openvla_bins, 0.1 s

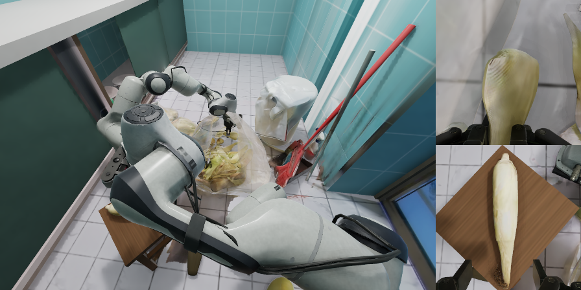R -226 168 568, -26 63 73, 7 -74 67, 70. L 79 -76 1330, 0 64 77, -8 76 -64, 21. Camera 983, 0 -67 -74

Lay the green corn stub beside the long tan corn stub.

128 128 128 128 128 128 202 124 118 122 125 122 123 0
